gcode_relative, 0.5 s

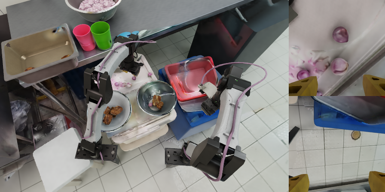R 211 -330 182, 15 -13 -98, 56 -80 19, 60. L 437 86 106, 9 -1 -100, -35 -93 -2, 46. Camera -100 -28 840, 46 3 -88, 6 -100 0

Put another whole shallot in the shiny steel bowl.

T1 G91 G1 X0.0 Y0.0 Z0.0 A0.0 B0.0 C0.0 S59.8
T2 G91 G1 X-1.9 Y-1.1 Z-1.1 A0.0 B0.3 C-0.1 S47.4
